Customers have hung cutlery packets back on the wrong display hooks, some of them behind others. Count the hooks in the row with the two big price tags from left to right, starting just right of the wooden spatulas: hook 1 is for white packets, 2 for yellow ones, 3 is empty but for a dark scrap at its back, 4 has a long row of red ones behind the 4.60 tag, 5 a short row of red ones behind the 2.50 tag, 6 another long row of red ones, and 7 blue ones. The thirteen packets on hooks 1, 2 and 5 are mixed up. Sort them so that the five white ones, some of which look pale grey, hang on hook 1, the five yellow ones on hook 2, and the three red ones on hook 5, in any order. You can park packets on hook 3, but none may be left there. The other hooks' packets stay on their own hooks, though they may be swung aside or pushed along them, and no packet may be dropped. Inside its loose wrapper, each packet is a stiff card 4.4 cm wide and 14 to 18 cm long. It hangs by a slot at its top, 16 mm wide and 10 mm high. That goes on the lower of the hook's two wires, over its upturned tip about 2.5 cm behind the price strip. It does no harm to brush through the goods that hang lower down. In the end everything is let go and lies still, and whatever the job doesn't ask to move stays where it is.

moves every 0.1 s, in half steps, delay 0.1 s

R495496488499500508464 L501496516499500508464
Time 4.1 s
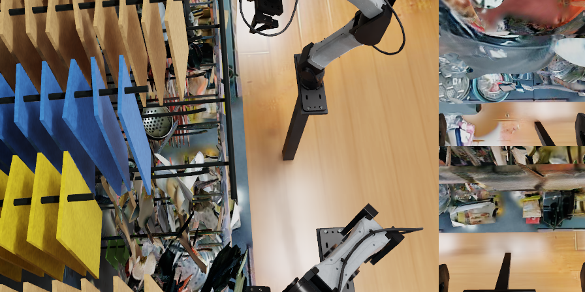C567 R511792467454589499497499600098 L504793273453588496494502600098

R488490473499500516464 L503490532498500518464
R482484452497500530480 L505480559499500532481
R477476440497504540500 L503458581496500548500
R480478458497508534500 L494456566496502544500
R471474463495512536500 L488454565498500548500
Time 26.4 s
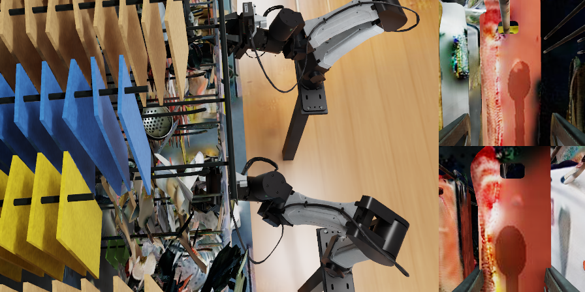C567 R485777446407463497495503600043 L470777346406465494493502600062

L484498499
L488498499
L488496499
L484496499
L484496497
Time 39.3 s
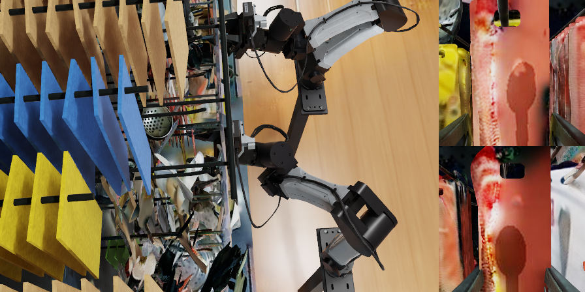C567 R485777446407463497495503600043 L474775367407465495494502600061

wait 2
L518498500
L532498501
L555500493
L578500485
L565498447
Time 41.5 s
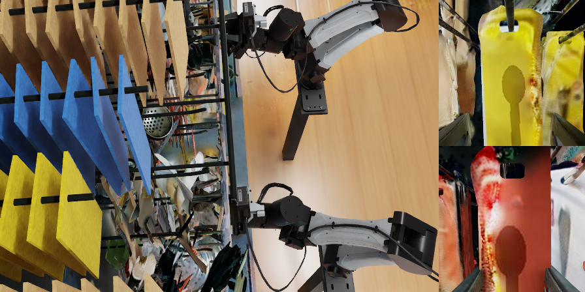C567 R485777446407463497495503600043 L478778330406467493492502600061

L484484501501504506500
L484484499501502506500
L490484497503502506500
L490486497503502506500
L490486497501502506500
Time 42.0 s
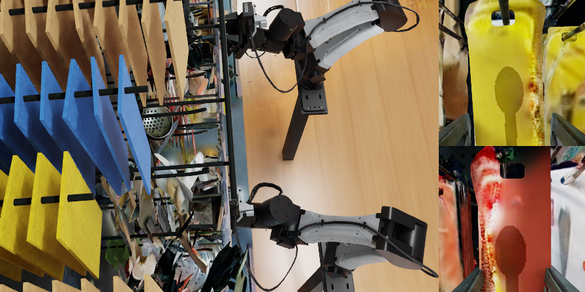C567 R485777446407463497495503600043 L473777330406467493492502600061

L488486497501502506500
L488486499501502506500
L492486499501502506500
L498486498501502506500
L504486496501502506500
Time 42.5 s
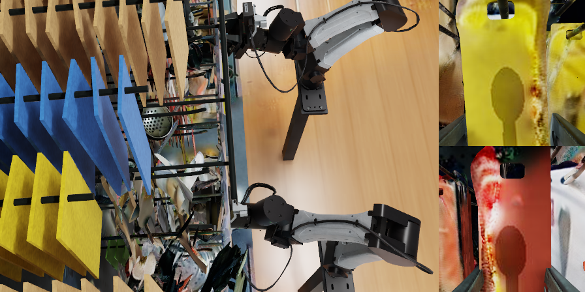C567 R485777446407463497495503600043 L470777330406467494493502600061

L506488497501502506500
L506488499
L504488498
L504490498
L504490498
L504490498
L504490498
L504490498
L504492498
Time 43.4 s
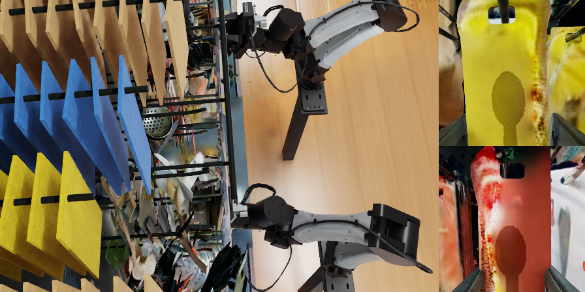C567 R485777446407463497495503600043 L470777330406466494493501600061

L504494498
L502496498
hold
hold
hold
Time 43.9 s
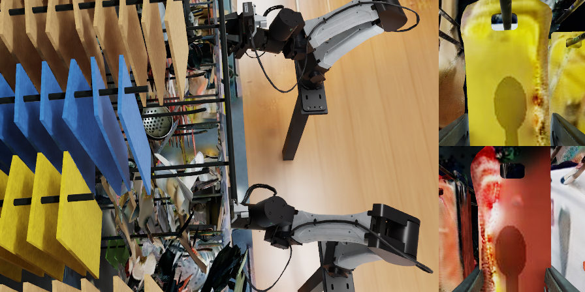C567 R485777446407463497495503600043 L470776330407465494494501600061

hold
L502498500500500500460
L502500500500500500460
L502500500500500500460
L502500500500500500460
L502500500500500500460
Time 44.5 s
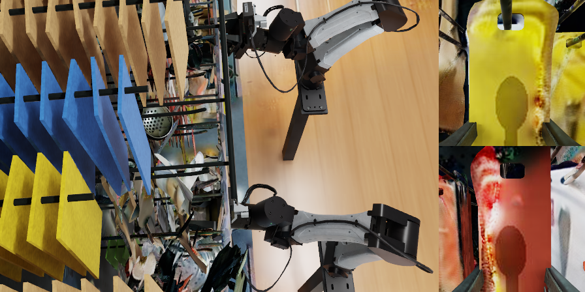C567 R485777446407463497495503600043 L470776330407465494494501600043

L502500500500500500460
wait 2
L518498502
L534498503
L552498504
L558504503
L552500504
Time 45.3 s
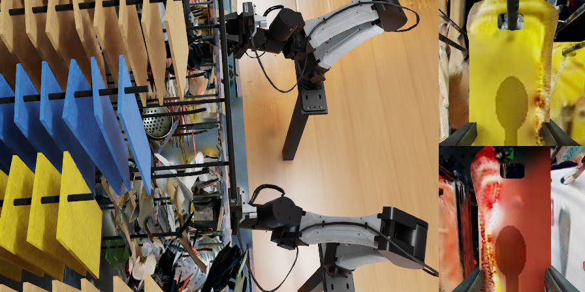C567 R485777446407463497495503600043 L474774329407464495494500600043

L544496502
L538494501
L536494501498496498490
L532500501498496498490
L530504501496494498490
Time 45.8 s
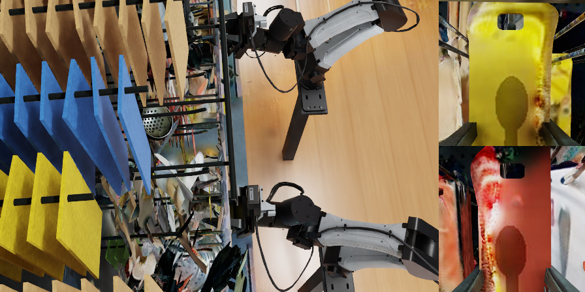C567 R485777446407463497495503600043 L484772330407463495495499600043

L520520506496494496490
L509534513495496492490
L498544528495496492490
L491548539495494494490
L489540553496494496490
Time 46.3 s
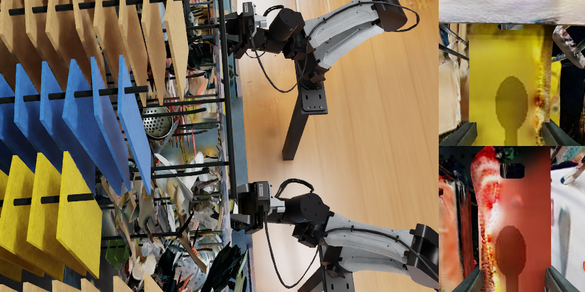C567 R485777446407463497495503600043 L488772334407463496496498600043

L490528551496492498490
L496514542496490500490
L505496516500488504490
L505478514500490504490
L502464520500490502490
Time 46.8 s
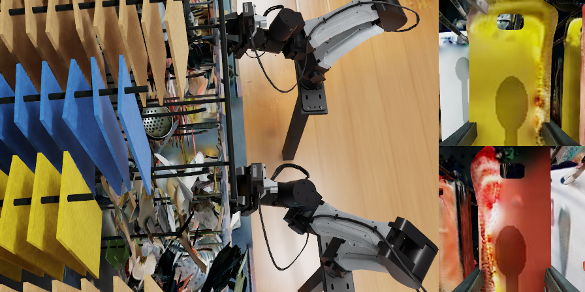C567 R485777446407463497495503600043 L486778345406465497496501600043

L496466520500494502490
L489482511498494498490
L484502501494494495490
L482508498494494495490
L484510499494494495490
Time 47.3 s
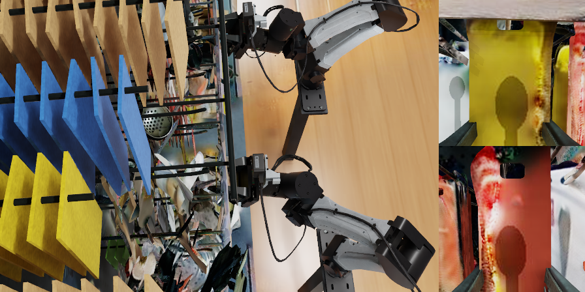C567 R485777446407463497495503600043 L486772348407463495495498600043

L488508499494496495490
L494502499496498498490
L494500499
L494500499
L496500502
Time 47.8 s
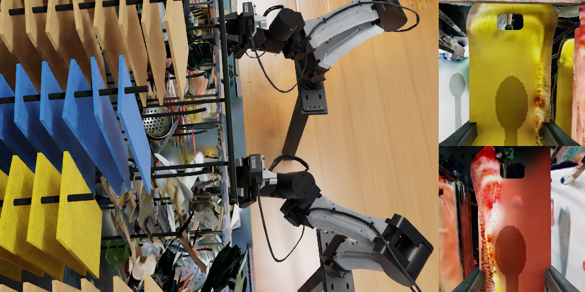C567 R485777446407463497495503600043 L485773347407464494494499600043

L496500502
L496500502
L496500502
L496500504
L496500502
L496500502
L496502504
L496500502
L496500502
L496500504
L496500502
L496502502
L496502504
L496502504
L496502504
L496502502
L496502502
L496502502
L496502502
L494500501
L490502501
L488504501
L486508503
L488508503
L488506503
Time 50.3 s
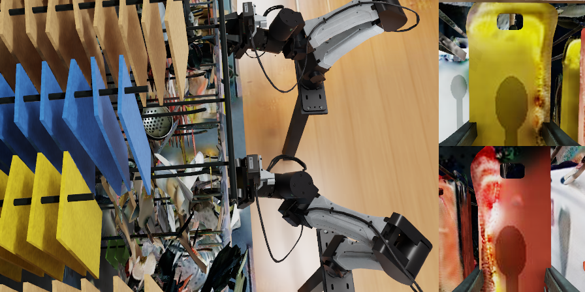C567 R485777446407463497495503600043 L483773346407464493493499600043

L486508503
L484512505
L486512505
L488508503
L486508503
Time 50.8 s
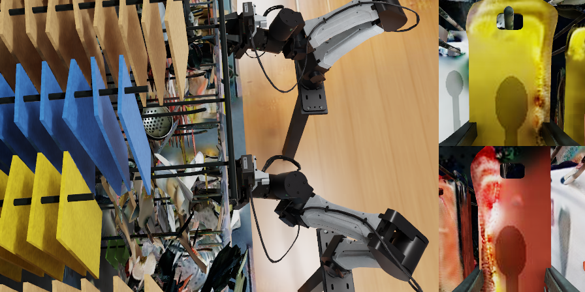C567 R485777446407463497495503600043 L481774347407465494493501600043

L486510503
L486508503
L484506501
L486506501
L484506501
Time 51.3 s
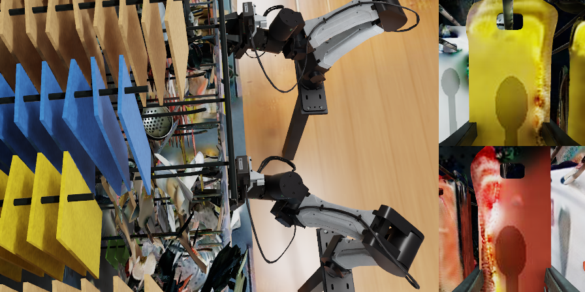C567 R485777446407463497495503600043 L478775346407464494493501600043

L484502503
L484502503
L484500503
L484500501
L486500501
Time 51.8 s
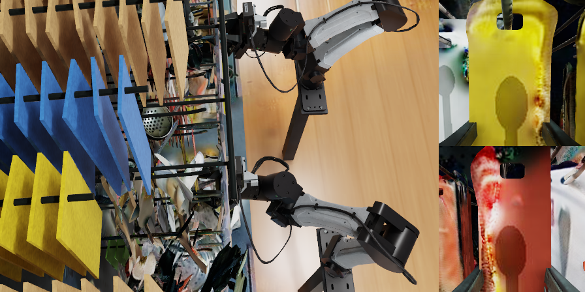C567 R485777446407463497495503600043 L475776346407465494493502600043

L486500501
L484498503
L486498501
L490498501
L496500502
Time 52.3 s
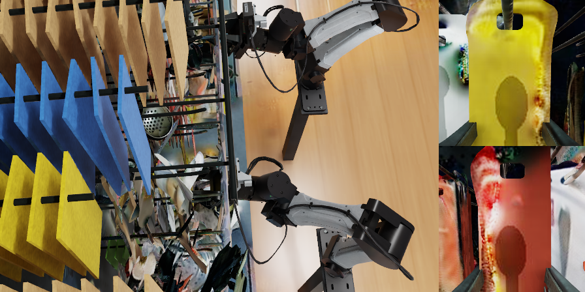C567 R485777446407463497495503600043 L472776346407465494493502600043

hold
hold
hold
hold
hold
hold
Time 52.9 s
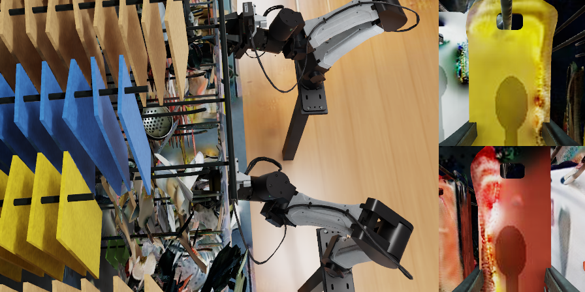C567 R485777446407463497495503600043 L472776346406465494493501600043

hold
hold
hold
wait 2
L500500500498500500520
L500500500498500500520
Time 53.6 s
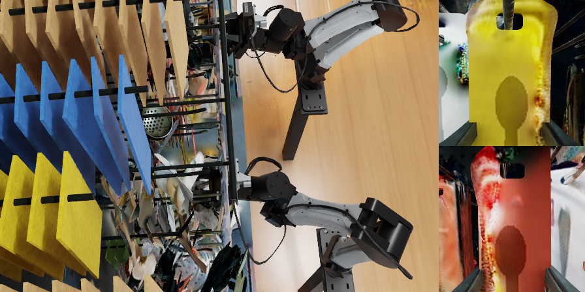C567 R485777446407463497495503600043 L472776346407464494494500600043

L500500500498498500518
hold
hold
hold
L518504502
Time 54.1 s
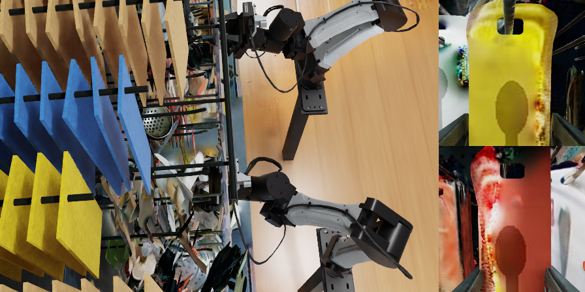C567 R485777446407463497495503600043 L472776346407464494494500600061

L534504503
L564504502
L586506501
L568508498
L542514524497494494500
L522522552495494492500
